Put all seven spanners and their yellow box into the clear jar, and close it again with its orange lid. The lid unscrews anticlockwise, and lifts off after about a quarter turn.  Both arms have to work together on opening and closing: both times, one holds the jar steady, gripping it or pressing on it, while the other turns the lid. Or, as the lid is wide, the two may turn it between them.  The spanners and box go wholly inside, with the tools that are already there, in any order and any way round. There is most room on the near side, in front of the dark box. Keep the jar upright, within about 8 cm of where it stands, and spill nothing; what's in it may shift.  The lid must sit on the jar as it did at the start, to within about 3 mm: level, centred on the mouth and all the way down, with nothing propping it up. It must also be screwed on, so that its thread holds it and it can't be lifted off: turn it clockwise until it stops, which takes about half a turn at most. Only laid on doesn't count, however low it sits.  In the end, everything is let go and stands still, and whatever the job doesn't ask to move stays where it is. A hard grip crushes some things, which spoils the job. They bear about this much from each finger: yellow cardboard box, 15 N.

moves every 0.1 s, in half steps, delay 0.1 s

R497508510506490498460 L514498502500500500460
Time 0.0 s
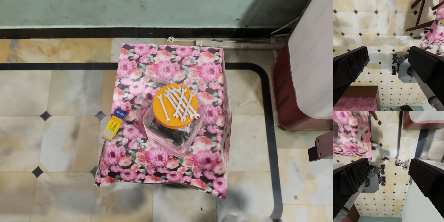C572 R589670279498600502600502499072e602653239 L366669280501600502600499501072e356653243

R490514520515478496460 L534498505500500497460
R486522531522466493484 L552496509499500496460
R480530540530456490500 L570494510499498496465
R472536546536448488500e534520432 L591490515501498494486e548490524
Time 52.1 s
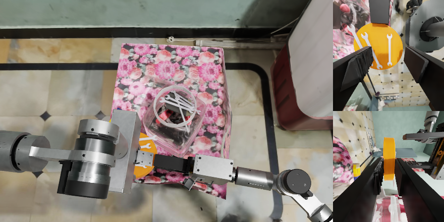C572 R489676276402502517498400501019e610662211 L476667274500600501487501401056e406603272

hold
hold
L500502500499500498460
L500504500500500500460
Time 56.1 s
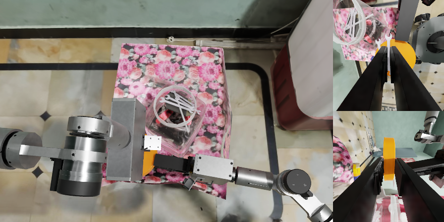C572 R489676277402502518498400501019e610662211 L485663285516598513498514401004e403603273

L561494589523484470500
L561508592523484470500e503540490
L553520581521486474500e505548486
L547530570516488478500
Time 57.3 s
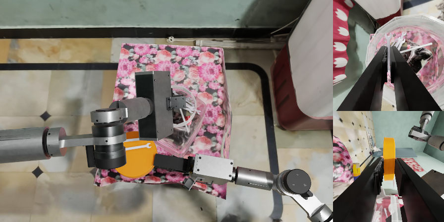C572 R489676277402502518498400501019e610662211 L503676316539584539501541409004e405614269

L504520505503526520500
L505518504503526520500
L506516505503522518500
L508514504501518514500
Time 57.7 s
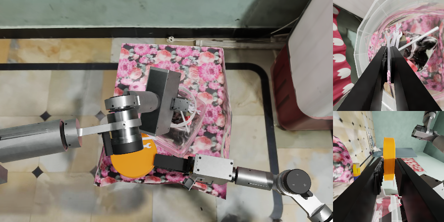C572 R489676277402502518498400501019e610662211 L504681317533589533476541412004e412611267

L505514504498514511500
L506512501499510508500
L503508500499506506500
L503504500
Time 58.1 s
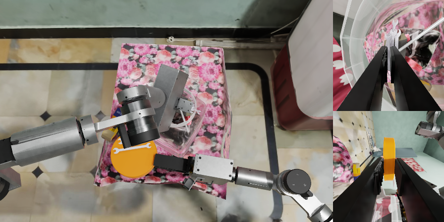C572 R489676277402502518498400501019e610662211 L505684318529591529465539415004e419609263

hold
hold
hold
hold
L500500500500502500507
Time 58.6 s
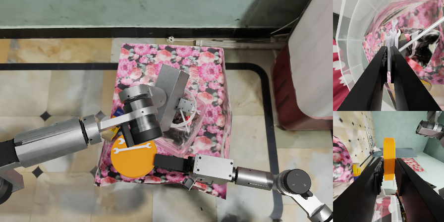C572 R489676277402502518498400501019e610662211 L505684318528591529464538415004e421609262

L500500500500502500507
hold
hold
hold
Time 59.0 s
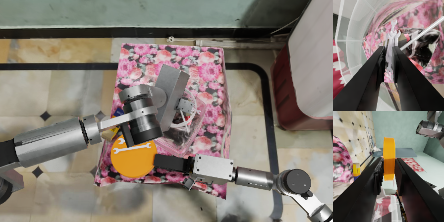C572 R489676277402502518498400501019e610662211 L505684318528591529463538415011e421609262

hold
L499494498
L498486497
L497474492
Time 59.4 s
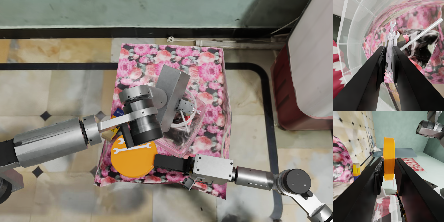C572 R489676277402502518498400501019e610662211 L505683317529592528462538415011e420609263

L494462489
L493448490
L493440490
L489434486498498501500
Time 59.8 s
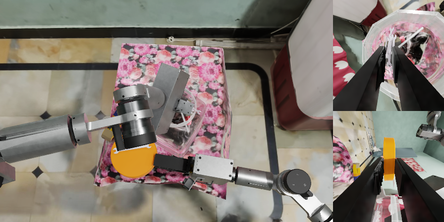C572 R489676277402502518498400501019e610662211 L504675314528592528462538415011e417605266

L486432481497494502500
L472444466491484504540
L457462452485474506540
L443482437478466511520
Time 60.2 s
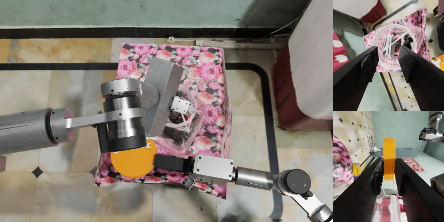C572 R489676277402502518498400501019e610662211 L498663308522594526470532410044e414599269

L435498426475458514505
L438502427474458512500
L435502426472458513500
L446510438478466511500
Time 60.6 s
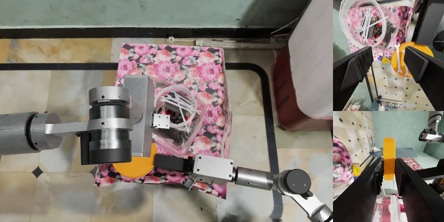C572 R489676277402502518498400501019e610662211 L484662292507599512499512401056e410598271

L460516453483474508500
L476522471489484506500
L489526488494494502500
L495522494
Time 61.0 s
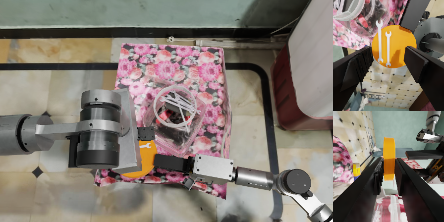C572 R489676277402502518498400501019e610662211 L476665284500600501515501401056e408601272

L499516498
L500508500
hold
hold
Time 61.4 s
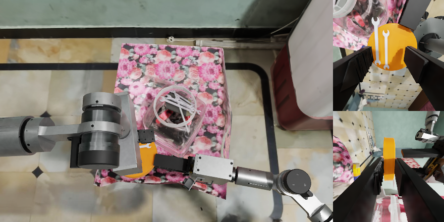C572 R489676277402502518498400501019e610662211 L476668283501600500516500401056e407603271

hold
L500502500501500502460
L500504500500500500460
L498508501500500500483
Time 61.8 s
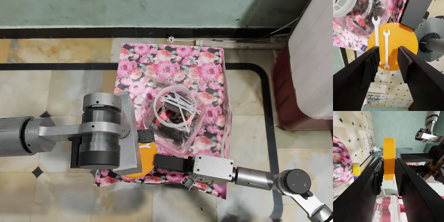C572 R489676277402502518498400501019e610662211 L476668283500600500516500401026e407603271

L498512504500500500494
L498514504
L500516503
L500516503
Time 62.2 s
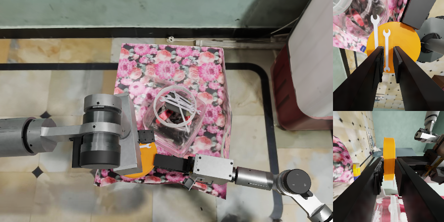C572 R489676277402502518498400501019e610662211 L476670283501600500516500401015e407604271

L498514501501502502500
L498512501
L500508500
L500504500
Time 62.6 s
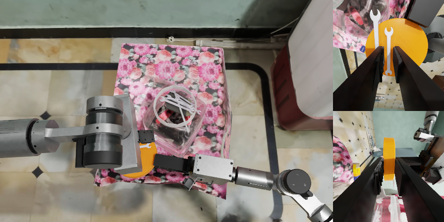C572 R489676277402502518498400501019e610662211 L476673284500600500515500401015e407605271

hold
hold
hold
L500500500500500500491
L500500500500500500491
